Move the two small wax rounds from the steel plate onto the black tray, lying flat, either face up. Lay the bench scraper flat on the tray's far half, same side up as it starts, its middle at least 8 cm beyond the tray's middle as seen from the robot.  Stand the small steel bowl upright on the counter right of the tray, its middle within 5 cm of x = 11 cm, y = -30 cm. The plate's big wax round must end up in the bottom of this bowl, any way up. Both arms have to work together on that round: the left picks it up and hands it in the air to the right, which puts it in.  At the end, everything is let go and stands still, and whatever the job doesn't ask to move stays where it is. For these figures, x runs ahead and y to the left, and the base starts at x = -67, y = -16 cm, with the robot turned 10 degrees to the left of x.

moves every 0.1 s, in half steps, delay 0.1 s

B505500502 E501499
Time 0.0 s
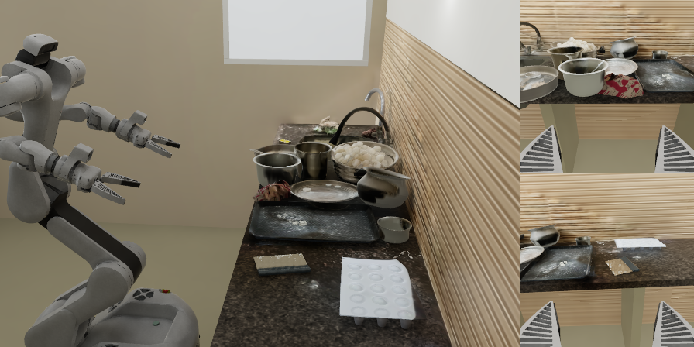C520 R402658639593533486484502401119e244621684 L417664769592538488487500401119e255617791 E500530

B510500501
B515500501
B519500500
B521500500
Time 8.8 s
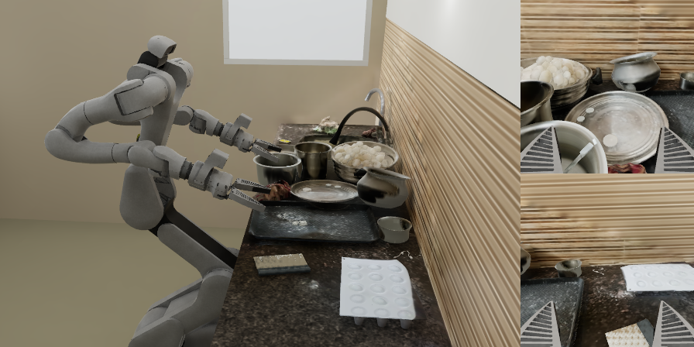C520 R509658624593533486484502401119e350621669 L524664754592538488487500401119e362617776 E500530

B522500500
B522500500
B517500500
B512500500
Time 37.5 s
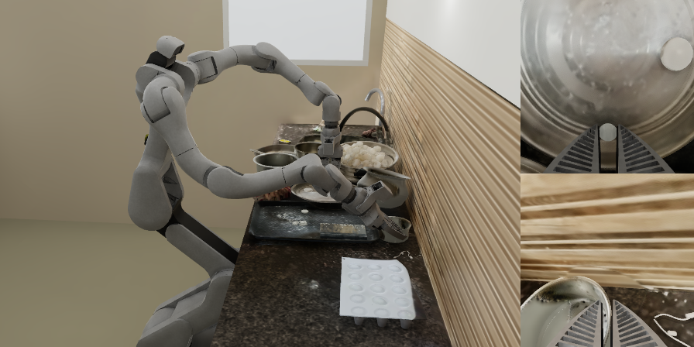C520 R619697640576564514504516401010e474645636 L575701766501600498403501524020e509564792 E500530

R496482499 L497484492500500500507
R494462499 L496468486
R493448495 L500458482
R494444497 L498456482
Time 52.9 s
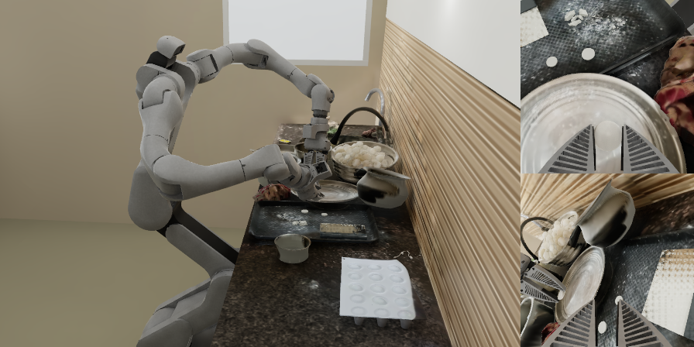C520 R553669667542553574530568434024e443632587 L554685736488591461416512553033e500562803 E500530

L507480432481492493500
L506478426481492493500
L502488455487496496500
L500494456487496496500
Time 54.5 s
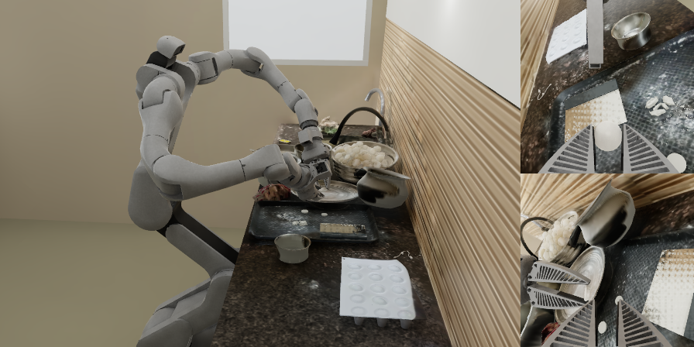C520 R553669667542553574530568434024e443632587 L557676691512566426413543524032e500570806 E500530

L498494456490496497500
L498496456488496498500e507524495
L497498464490496497500e506524499
L492506475494498499500
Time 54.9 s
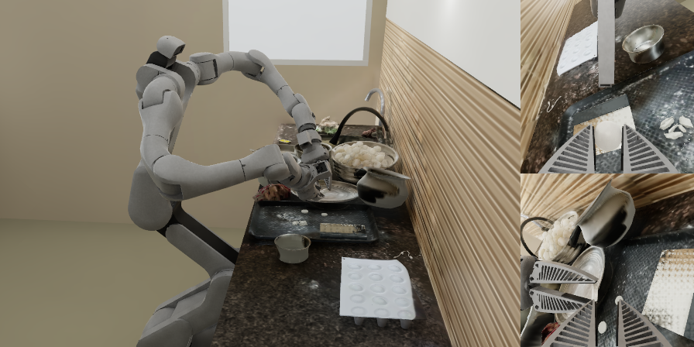C520 R553669667542553574530568434024e443632587 L558674681516559421413547517032e502573804 E500530

L496504482496498499500
L498500482496500499500
L498500484496500499500
L500498486
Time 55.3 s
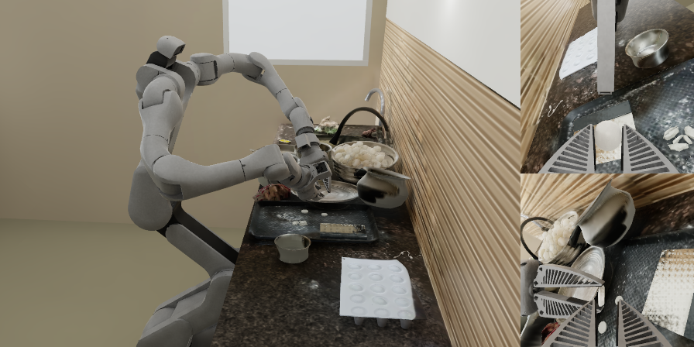C520 R553669667542553574530568434024e443632587 L557675678517556419414548515032e502575804 E500530

L500498488496498499500
L500496488
L496498486496500499500
L498498488
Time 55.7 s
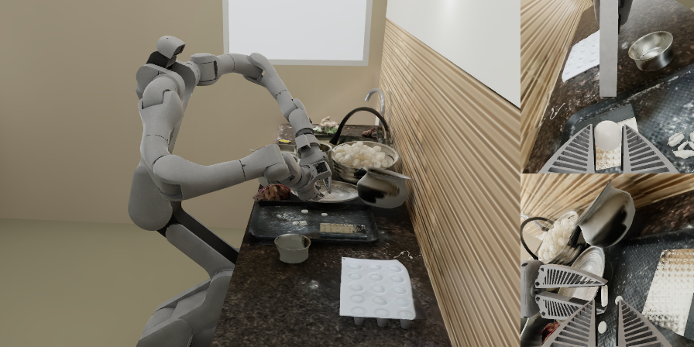C520 R553669667542553574530568434024e443632587 L557674676518555418414549513032e503576803 E500530

L499498492
L499498496
hold
hold
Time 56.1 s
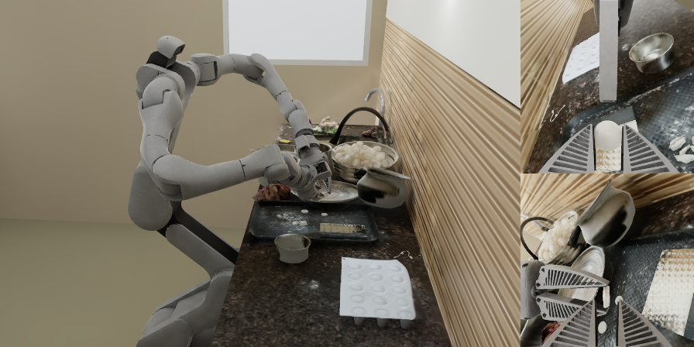C520 R553669667542553574530568434024e443633587 L557674675518554418414549513032e503577803 E500530

R506508511
R511516523
R510512517
R512508514
R512510514
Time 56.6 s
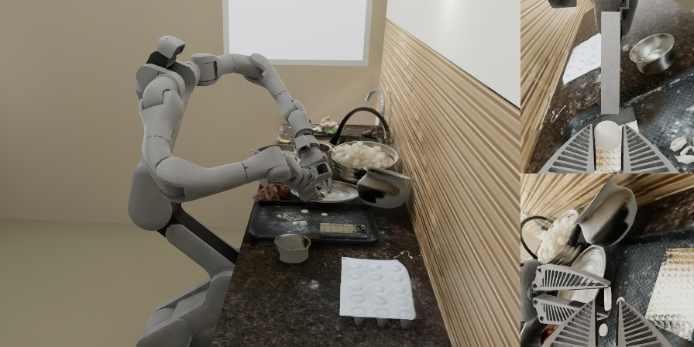C520 R554671671542553574530569434024e444634589 L557674675518554418414549513032e503577803 E500530

R510510515
R510508511e510498501
R507508509e510496499
R509502505
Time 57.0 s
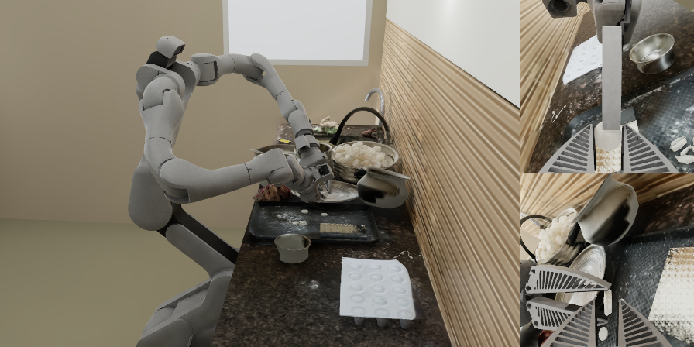C520 R556674674542553574530569434024e446635590 L557674675518554418414549513032e503577803 E500530

R507504505
R507506507
R507508507
R505506505
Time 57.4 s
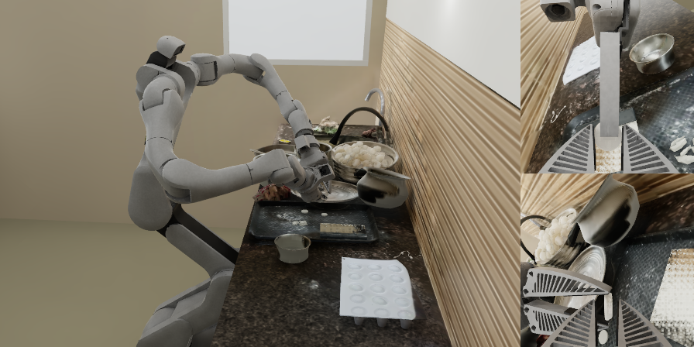C520 R557674675542553574530569434024e447636591 L557674675518554418414549513032e503577803 E500530

R502504502500498500481
R502502498500498500481
R500500500500500500494
hold
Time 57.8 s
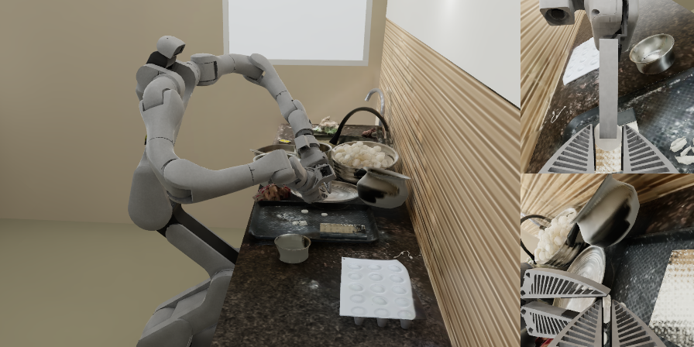C520 R558675675541553574531569434008e448636591 L557674675518554418414549513032e503577803 E500530

hold
hold
hold
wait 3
L502500500500500500521
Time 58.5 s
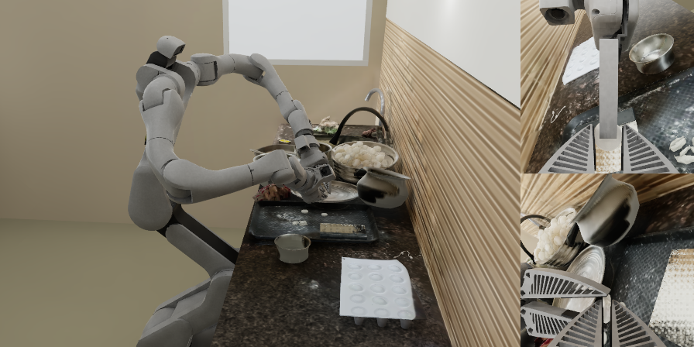C520 R557675676542553574531569434008e447636591 L557674675518554418414549513032e503577803 E500530

L502500500500500500521
L502500500500500500514
hold
hold
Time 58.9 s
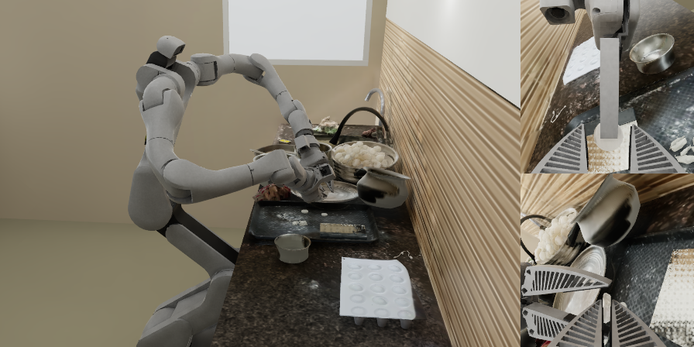C520 R557675676542553574531569434008e447636591 L557674675518554418414550513052e503577803 E500530

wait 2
R497496490 L499498504
R491492481 L499498508
R477492463496502503500 L500494516
R464496444495506507500 L499492522
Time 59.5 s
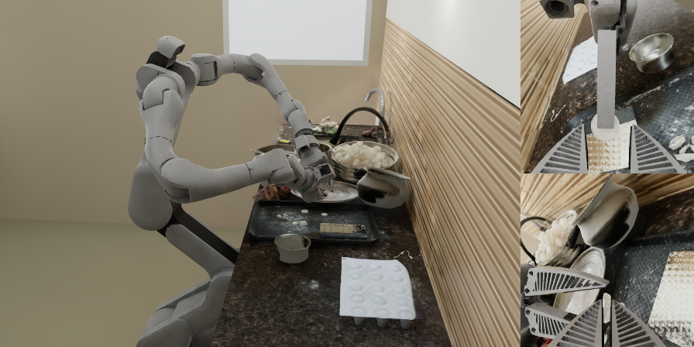C520 R556672672543553574530569434008e445634589 L557674677518554418414549513052e503577804 E500530

R470506460495504505500 L500494516
R468518458493506507500 L500492518
R464516446491508507500 L499492522
R459520437487510508500 L502490526
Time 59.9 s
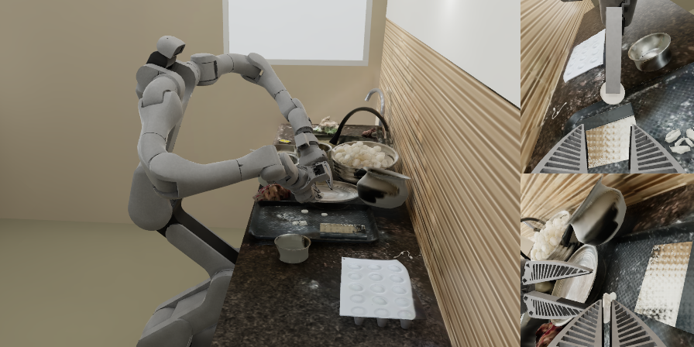C520 R550672662544557569524567430008e438628583 L557673681518554418414549513052e500576806 E500530

R455524438487510510500 L501490522
R453526436489512510500 L499490520
R452530434488512512500e449492495 L499490520
R461532463491506511500e473522510 L500492514
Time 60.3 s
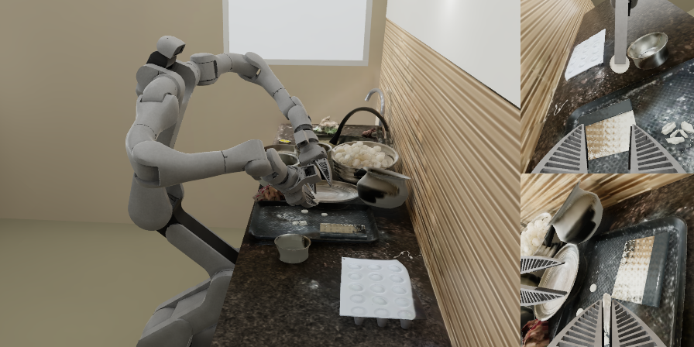C520 R544673648548565560515561422008e428622579 L557672685518554418414549513052e498576809 E500530

R458530472495506511500 L499492510
R461520453493510507500 L497492510
R450530442489510512500e454504504 L498490514
R459530469495506511500e473512508 L497494510
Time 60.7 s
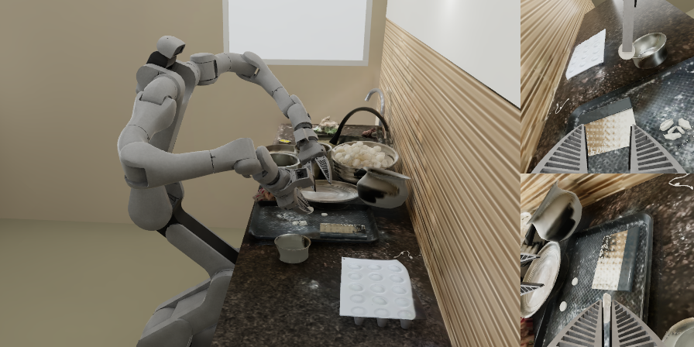C520 R538676639548570553507557418008e422623579 L557670687518554418414549513052e496575810 E500530

R463522469495506509500 L499494508
R461518449493510507500 L497492508
R450524442491510511500 L497490508
R462524471495506509500 L497494506
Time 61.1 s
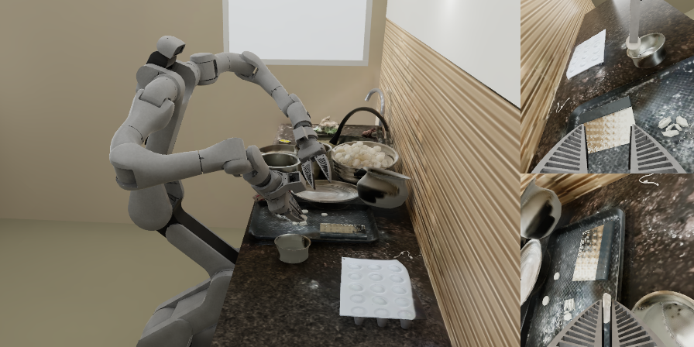C520 R531678629548574546500553415008e416623580 L557669689518554418414549513052e494575811 E500530

R465522466493506509500 L497494506
R463522451491510509500 L497492508e496486503
R458524447491510509500 L497490510e496484503
R469540464493508509500e470492502 L507478509
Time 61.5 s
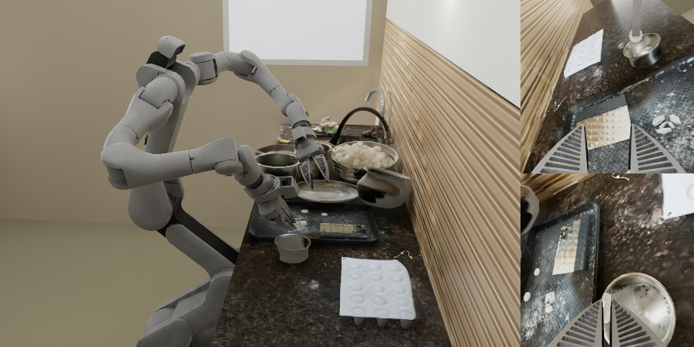C520 R526681620547579539492548412008e411623581 L555670691517555418414548514052e493574812 E500530

R483552476495508507500e480490499 L504480512
R501554492495506505500 L498486512
R509548509 L497490510
R516534512 L499492508
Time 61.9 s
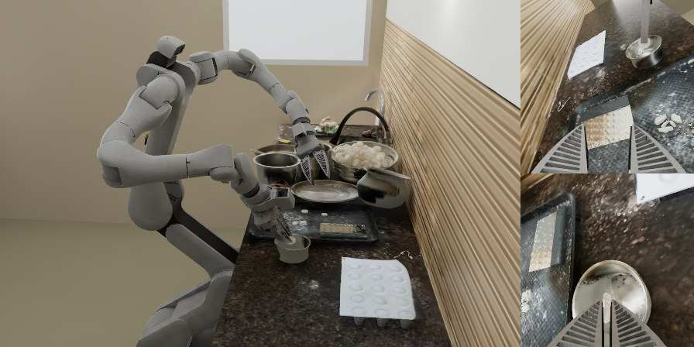C520 R524691619545582535487545412008e409622581 L556667693518554418414549513052e491573813 E500530

R519524505 L499494506
R512514502 L498494502e502486498
R510510501e509518507 L498496502e503484495
R508514503e507522509 L508482499
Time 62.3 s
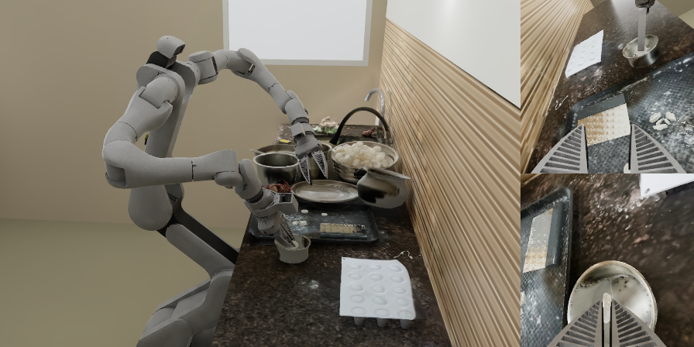C520 R527694620546582535487545412008e411623581 L554667694518555418414548514052e491572814 E500530

R508514503 L506486499
R508512501 L502494502
R506512499 L500496502
R506512501 L498496502
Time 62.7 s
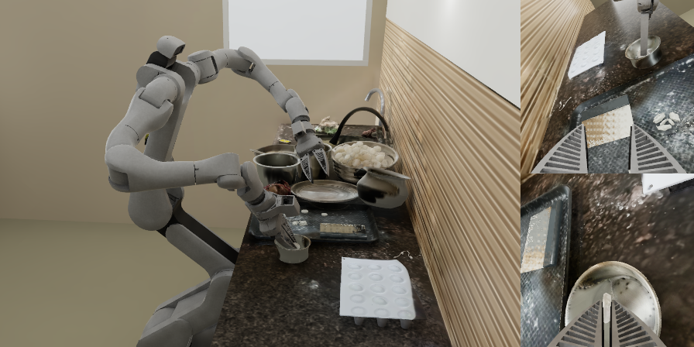C520 R528696621546582535487545412008e412625582 L555666694518554418414549513052e491570813 E500530

R504510501 L498496502e503484495
R504508499e505514507 L498496502e505482493
R504510499e505516507 L510482499
R502508500 L506488499
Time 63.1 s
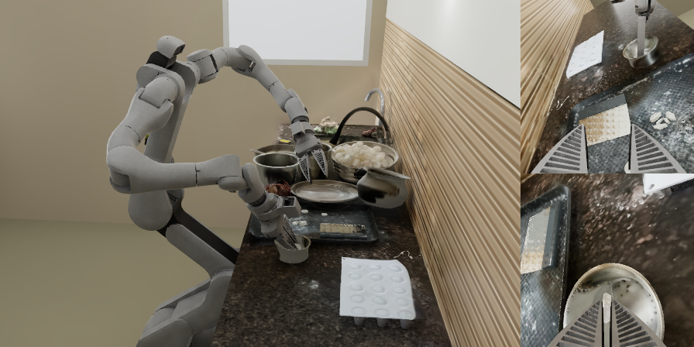C520 R529697622546582535487545412008e413626582 L555666695518554418414549514052e491569813 E500530

R500506498 L502494500
R498506498 L502496500
R498506498
R498506498
R496506499
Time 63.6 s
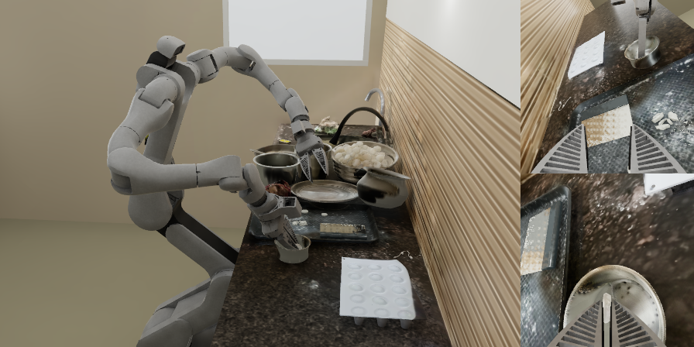C520 R530697622546582535487545412008e413627583 L555666695518554418414549514052e491569813 E500530

R498504498
R498504498
hold
hold
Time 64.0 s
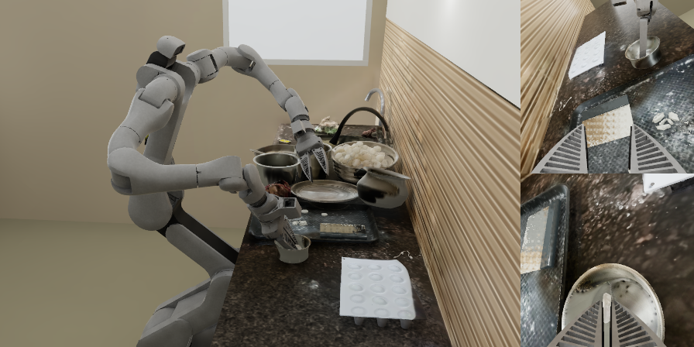C520 R529698621546582535487545412008e413627583 L555665695518554418414549513052e491569813 E500530

hold
R500500500500500500516
R500500500500500500516
R500500500500500500512
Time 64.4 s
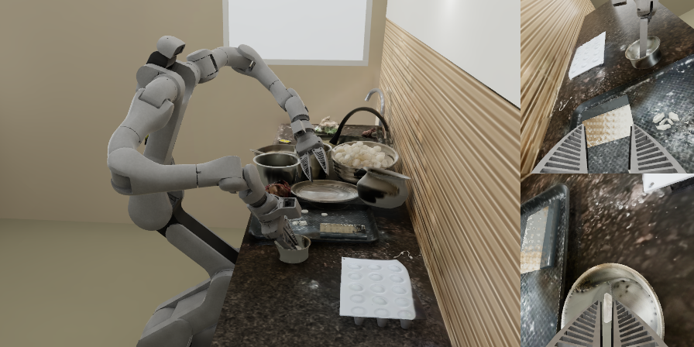C520 R529698621546582535487545412016e413627583 L555665695518554418414549513052e491569813 E500530

hold
hold
hold
hold
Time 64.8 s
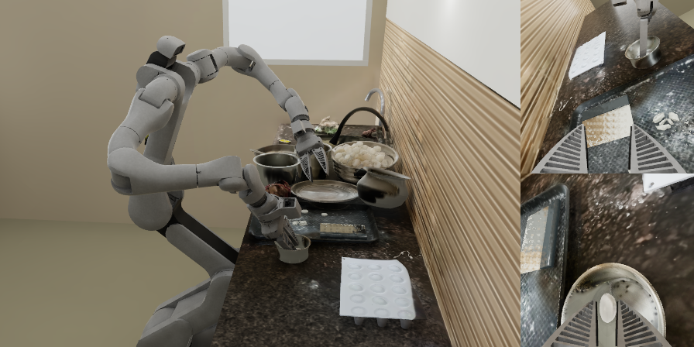C520 R529698621546582535487545412023e413627583 L555665695518554418414549513052e491569813 E500530

R495494497
R493488495
R480466489
R470446484
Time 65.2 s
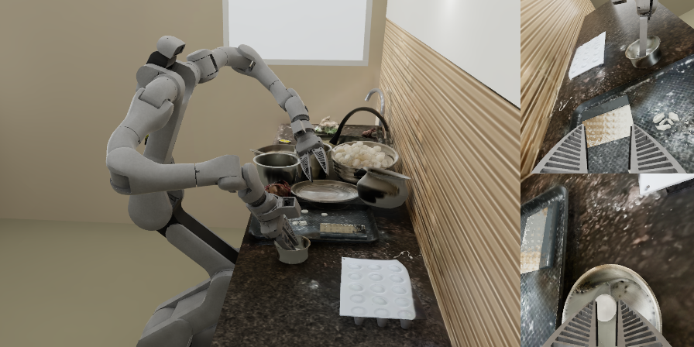C520 R528694619547582534487544411023e411626582 L555665695518554418414549513052e491569813 E500530

R454436476
R446430473
R451446481
R460462487e473466492
